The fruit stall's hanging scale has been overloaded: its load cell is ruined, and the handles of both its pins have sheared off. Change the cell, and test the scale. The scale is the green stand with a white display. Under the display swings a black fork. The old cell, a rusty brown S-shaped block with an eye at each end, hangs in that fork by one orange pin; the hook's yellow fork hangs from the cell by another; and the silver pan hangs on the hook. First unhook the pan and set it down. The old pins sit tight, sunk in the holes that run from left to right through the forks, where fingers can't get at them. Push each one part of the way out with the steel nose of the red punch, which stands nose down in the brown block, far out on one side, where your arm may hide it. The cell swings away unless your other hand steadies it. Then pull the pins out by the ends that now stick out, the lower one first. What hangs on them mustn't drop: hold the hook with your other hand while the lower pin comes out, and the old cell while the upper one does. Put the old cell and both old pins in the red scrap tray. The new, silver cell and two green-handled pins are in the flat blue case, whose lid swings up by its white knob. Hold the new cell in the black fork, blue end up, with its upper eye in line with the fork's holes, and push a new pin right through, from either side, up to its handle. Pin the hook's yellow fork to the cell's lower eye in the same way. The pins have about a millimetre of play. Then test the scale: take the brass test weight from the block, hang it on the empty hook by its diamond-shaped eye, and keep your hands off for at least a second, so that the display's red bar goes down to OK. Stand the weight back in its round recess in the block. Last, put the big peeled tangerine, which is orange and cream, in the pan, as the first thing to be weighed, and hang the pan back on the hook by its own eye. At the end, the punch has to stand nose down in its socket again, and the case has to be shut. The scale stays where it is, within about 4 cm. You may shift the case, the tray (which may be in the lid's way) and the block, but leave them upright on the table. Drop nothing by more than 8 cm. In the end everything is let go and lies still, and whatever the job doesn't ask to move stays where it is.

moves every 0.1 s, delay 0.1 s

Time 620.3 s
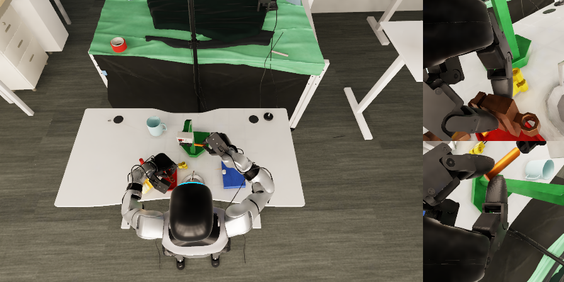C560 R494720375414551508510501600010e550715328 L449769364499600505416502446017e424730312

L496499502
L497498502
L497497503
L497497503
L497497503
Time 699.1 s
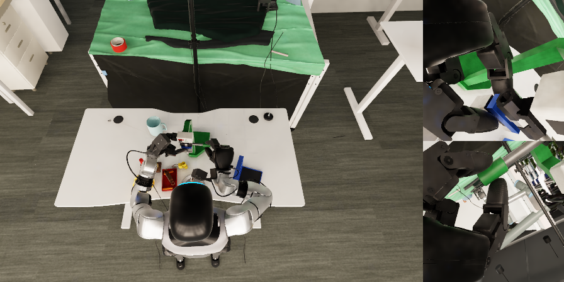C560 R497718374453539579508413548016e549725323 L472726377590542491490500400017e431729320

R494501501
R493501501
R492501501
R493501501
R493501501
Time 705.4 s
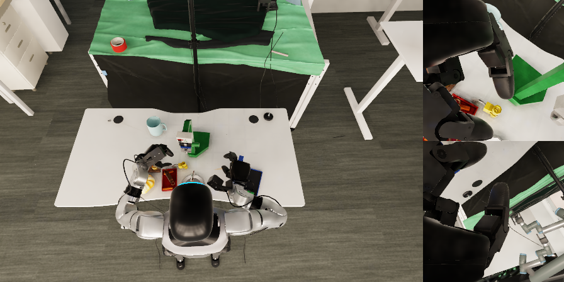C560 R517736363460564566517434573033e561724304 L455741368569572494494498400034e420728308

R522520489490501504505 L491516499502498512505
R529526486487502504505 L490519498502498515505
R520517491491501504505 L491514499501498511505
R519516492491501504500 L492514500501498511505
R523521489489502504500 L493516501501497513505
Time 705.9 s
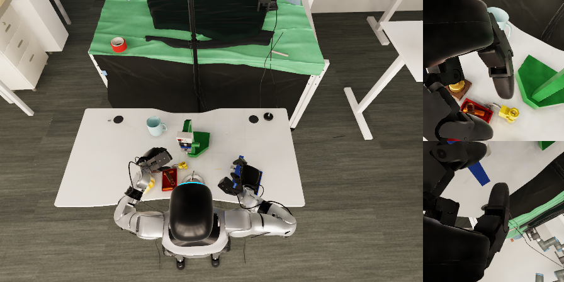C560 R527744359458571557521446582033e565718295 L453747367557582496495498400034e419728307

R529527485486502504500 L492518502501497515505
R521519490490502504500 L493513502501497511505
R521518490490502504500 L495512504502498511505
R524523488488502504500 L496514506502497513505
R529528484485503504500 L498517507501497515505
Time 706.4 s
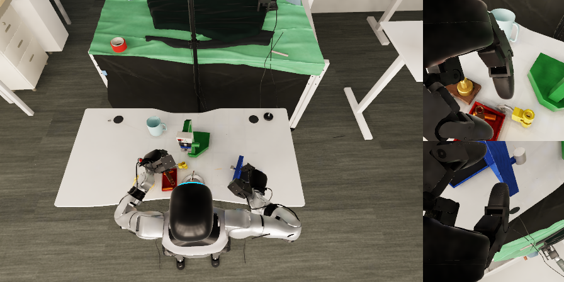C560 R536754355456577546525462589033e567712291 L452753368543590497497498400034e420728308

R521520489489503503500 L497513505501497511505
R521520489489503503500 L498514507501497512505
R525525487487503503500 L501515510502497513505
R530530484484503503500 L503517511502497516505
R531532482483504504500 L504519513502497517505
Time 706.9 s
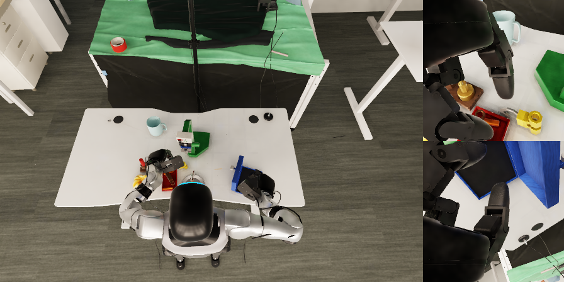C560 R546763351453582533528478594033e568711290 L454760371528596498499499400034e424729313

R529532482483504504500 L504519514502497517505
R526528484485504504500 L504518513501497515505
R520522487488503502500 L500514510501497512505
R513513490493503501500 L501512510502497511505
R508507493496502500500 L502510510502497510505
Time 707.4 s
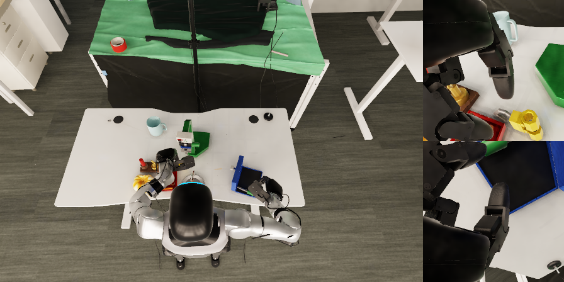C560 R555774346450585518531498595033e567714290 L458767376509600499501498400034e432730320

R505504495497502500500 L503509510502498509505
R504503495497502500500 L500507509502498508505
R504503495 L500506508502499507505
R504503495 L501505508502499506505
R503502496 L501504507502499506505
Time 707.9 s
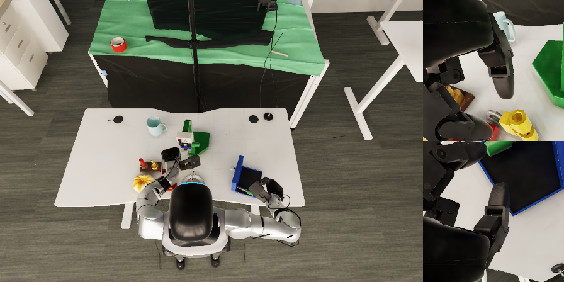C560 R556775346450585517531500595033e567714290 L461771379500600499503499400034e438730323

R503502497 L501504507502499506505
R502501498 L501504507502499506505
L499502505502500505505
L497500503501500504505
L497498503502500503505
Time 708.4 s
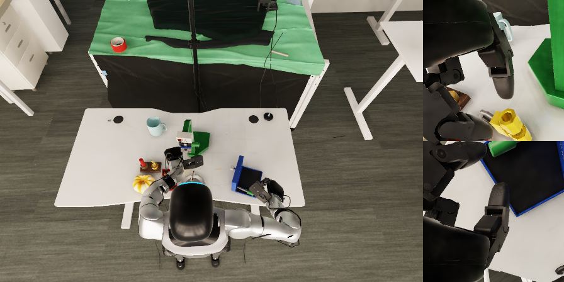C560 R557775345450585516532501595033e567714290 L463773381495600499503499400034e443730325

L497498503502500502505
L497498502502500502505
L498498502502500502505
L498499502501500501505
L499500501501500501505
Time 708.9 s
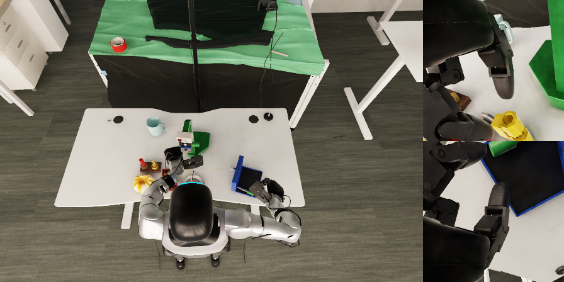C560 R557775345450585516532501595033e567714290 L462772381494600500503500400034e443730325

L499500501500500501505
L499499501500500500505
L500500500500500500505
L501500500500500500505
L500500500500500500505
R498501498500504500500 L500508499500500500505
R496501497500506500500 L500515499500501499505
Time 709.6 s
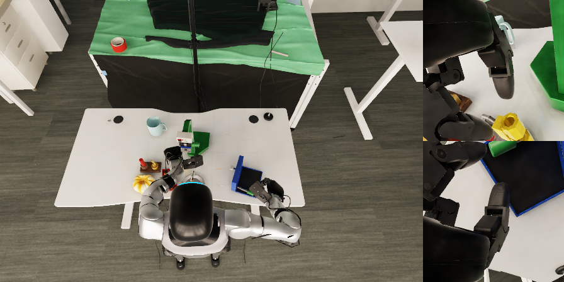C560 R557775345450585516532501595033e567714290 L462772381493600500503501400034e443730325

R495501497500507500500 L498519499499500499505
R496499499501505500500 L498514499499500499505
R497499500501504500500 L499512498498499499505
R497500500501504500500 L500512497498499499505
R497500500501504500500 L500512497498499499505
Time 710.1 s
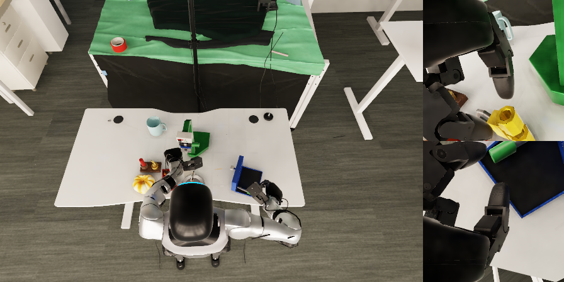C560 R555775343452586520540501592033e567713289 L461777382492600501503501400034e445731324

R497500499500504501500 L499512498499500499505
R496500499500504501500 L499512497499500499505
R496500499500504501500 L500512497498500499505
R497500500501503501500 L501510497498500499505
R498500500 L500507497498499499505
